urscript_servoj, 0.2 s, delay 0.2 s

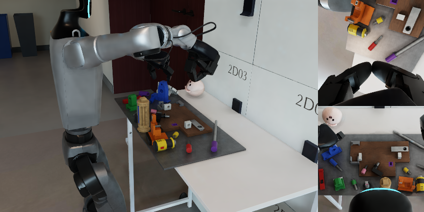R joints -99 -69 92 -14 8 49 35, 331 -163 221, -23 -7 -97, 93 26 -24, 0, tips -13 84 122, -12 91 121, -50 44 58. L joints -40 57 -36 24 53 -31 6, 367 205 110, 24 12 -96, 54 -84 2, 63, tips 14 46 125, 16 119 132, 46 41 54. Camera -90 -920 514, 34 85 -40, 93 -37 1
servoj([-1.7333, -1.2100, 1.5991, -0.2469, 0.1313, 0.8468, 0.6179]) # right
rq_move(255) # right
set_thumb([-0.013, 0.084, 0.122]) # right
set_index([-0.012, 0.091, 0.121]) # right
set_middle([-0.050, 0.044, 0.058]) # right
servoj([-0.7062, 1.0014, -0.6346, 0.4115, 0.9263, -0.5355, 0.1022]) # left
rq_move(85) # left
set_thumb([0.014, 0.046, 0.125]) # left
set_index([0.016, 0.119, 0.132]) # left
set_middle([0.046, 0.041, 0.054]) # left

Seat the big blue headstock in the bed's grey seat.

set_thumb([-0.013, 0.084, 0.121]) # right
set_index([-0.012, 0.092, 0.121]) # right
servoj([-0.7437, 0.9064, -0.7105, 0.6124, 1.0539, -0.5672, 0.2675]) # left
rq_move(70) # left
set_index([0.015, 0.119, 0.132]) # left
